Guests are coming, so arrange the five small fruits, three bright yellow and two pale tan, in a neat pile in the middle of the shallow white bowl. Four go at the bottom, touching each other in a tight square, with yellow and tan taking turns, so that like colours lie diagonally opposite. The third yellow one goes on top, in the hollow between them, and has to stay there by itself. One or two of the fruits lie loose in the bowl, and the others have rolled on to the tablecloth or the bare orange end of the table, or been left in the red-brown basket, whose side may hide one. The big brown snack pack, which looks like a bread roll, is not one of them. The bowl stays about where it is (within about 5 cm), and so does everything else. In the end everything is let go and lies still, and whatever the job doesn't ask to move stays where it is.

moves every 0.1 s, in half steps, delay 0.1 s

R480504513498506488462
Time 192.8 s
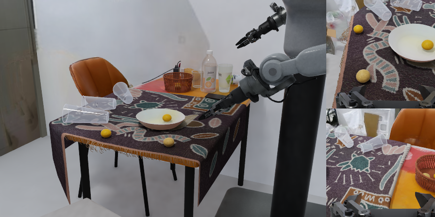C518 R584552650419558511512497599090e727486604 L534592521433563539551500586089e653517446

R458508527497510477462
R414494539496512467472e412522720
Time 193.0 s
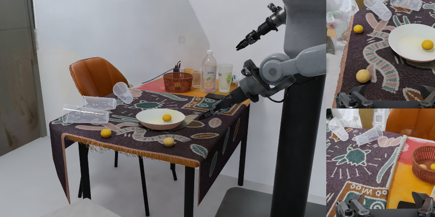C518 R584555652425564513516499599070e725488609 L534592521433563539551500586089e653517446

R394498551492516457491e340432820
R379512559489514446500e262368846
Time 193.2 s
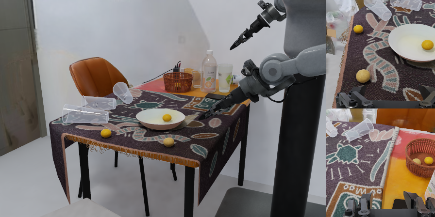C518 R577555657431571516524501597053e719490625 L534592521433563539551500586089e653517446

R371526574484520437500e192332810
R361540588480526437500e160318747
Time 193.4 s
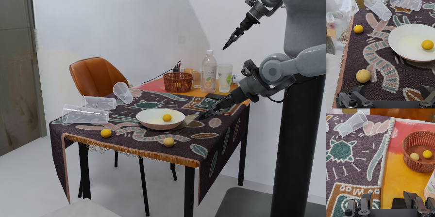C518 R570557661441579515529503596053e705482648 L534592521433563539551500586089e653517446

R350552595476532440500e141320678
R351564605476538452500e168348611
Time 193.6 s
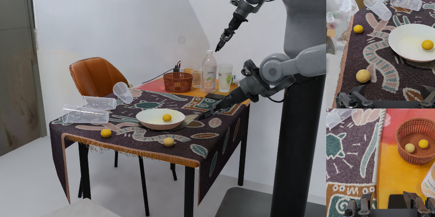C518 R562561667454588512536506593053e685471666 L534592521433563539551500586089e653517446

R359570620478542467500e208386554
R375580621484544484500e272440518
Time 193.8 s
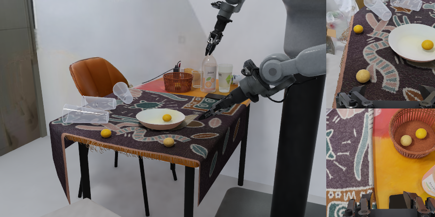C518 R551568675467594507549511587053e660460675 L534592521433563539551500586089e653517446

R407588607488538496500
R440596585486534502500
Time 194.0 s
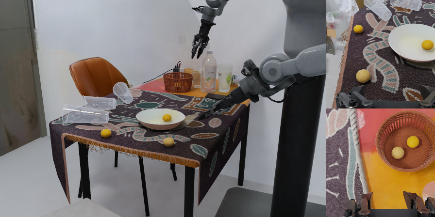C518 R539575687471596506562514577053e639455677 L534592521433563539551500586089e653517446

R444594587487536504500
R450588572492530503500
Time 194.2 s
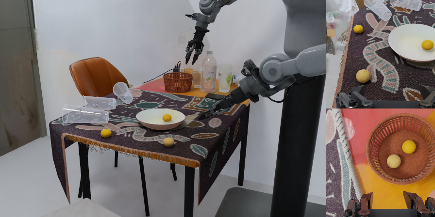C518 R533584695470595504571520568053e629459676 L534592521433563539551500586089e653517446

R458584557494522503500
R471572535496512501500
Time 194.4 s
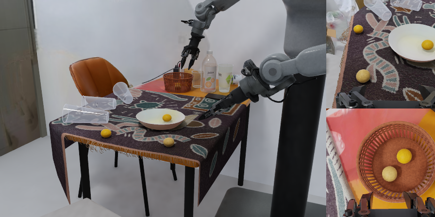C518 R528592702469595504577523559053e621464675 L534592521433563539551500586089e653517446

R487564522e471562488
R491536505e493542495
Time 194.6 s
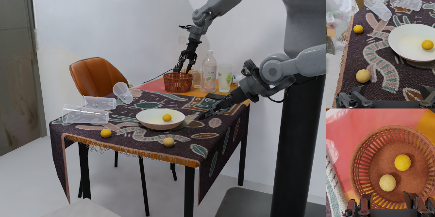C518 R526599706468595504579524557053e616469673 L534592521433563539551500586089e653517446

R496516497
hold
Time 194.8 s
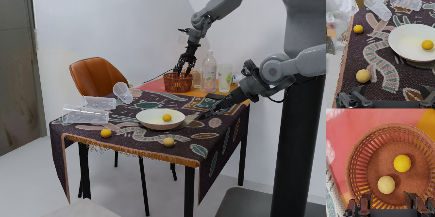C518 R526602706469595504579524556053e615473673 L534592521433563539551500586089e653517446

hold
hold
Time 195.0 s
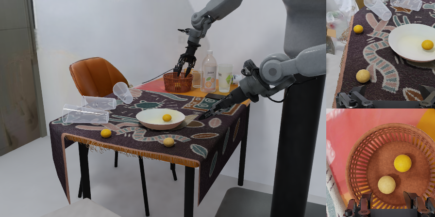C518 R526602706469595504579524556053e615474673 L534592521433563539551500586089e653517446

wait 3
R492524501
R483550504
R482568500
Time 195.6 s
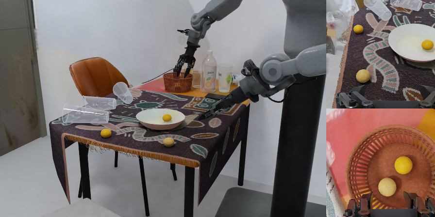C518 R524604707468595504579524556053e613475672 L534592521433563539551500586089e653517446

R480570497e467570471
R484556496e479562477
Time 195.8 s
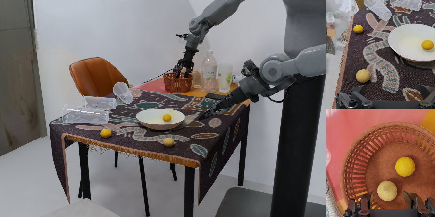C518 R522611708469595504579524557053e609481669 L534592521433563539551500586089e653517446

R489544494
R494524499500502502478
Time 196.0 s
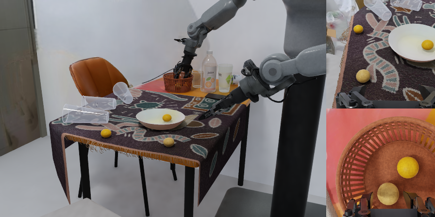C518 R521616707469595504579524557053e607486667 L534592521433563539551500586089e653517446

R498508500500502502478
R500500500500500500484
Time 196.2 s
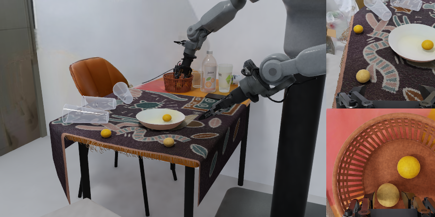C518 R520618707468595504579524556042e606488666 L534592521433563539551500586089e653517446

R500500500500500500493
R500500502500500500493
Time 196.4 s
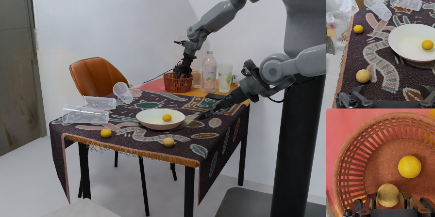C518 R520618707468595504579524556037e606488666 L534592521433563539551500586089e653517446

R500500500500500500493
R500472500
R498446502
